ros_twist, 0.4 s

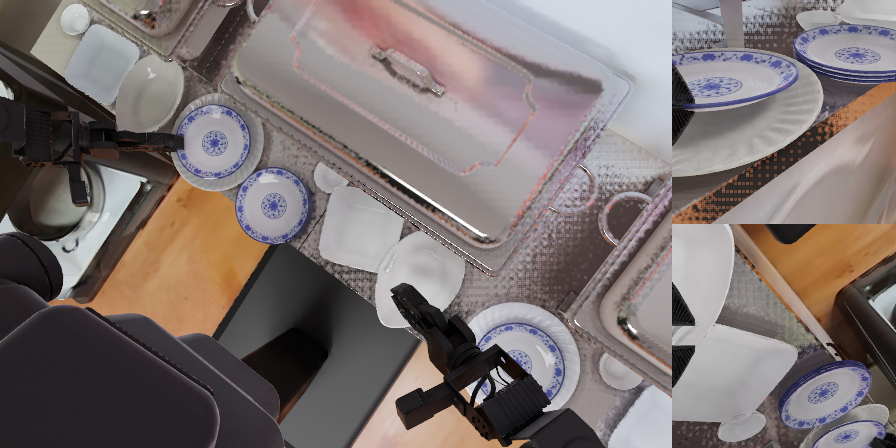R 221 -130 88, 8 78 -62, 58 47 66, 14. L 198 399 51, 52 -65 -55, -38 41 -83, 3. Camera 299 -114 862, -6 18 -98, 57 -80 -18

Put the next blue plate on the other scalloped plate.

right_twist: {linear: {x: 0.006, y: -0.210, z: -0.007}, angular: {x: -0.25, y: -0.81, z: 0.42}}
right_gripper: {position: 0.016}
left_twist: {linear: {x: 0.000, y: 0.000, z: -0.001}, angular: {x: 0.00, y: 0.00, z: 0.00}}
left_gripper: {position: 0.000}
